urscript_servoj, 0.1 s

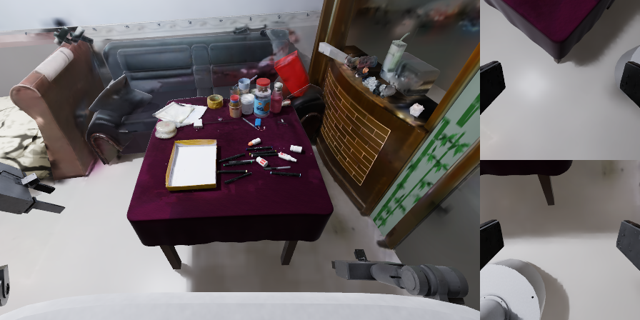R joints 90 -81 -85 -108 10 83 -1, 361 -370 52, 43 1 -90, -2 -100 -1, 94. L joints -110 -61 74 -111 -51 117 36, 475 590 286, 30 -31 -90, -71 -70 0, 94. Torso joints 343. Base. Head 0 45. Camera 60 1 874, 71 1 -71, 0 -100 -1
servoj([1.5683, -1.4175, -1.4877, -1.8826, 0.1809, 1.4440, -0.0096]) # right
rq_move(1) # right
servoj([-1.9267, -1.0601, 1.3001, -1.9314, -0.8987, 2.0367, 0.6343]) # left
rq_move(0) # left
set_torso([0.343])
set_base([0.000, 0.000, 0.0000])
set_head([0.0000, 0.7816])

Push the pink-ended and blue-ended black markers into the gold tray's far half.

rq_move(2) # left
set_base([0.007, -0.005, -0.0154])
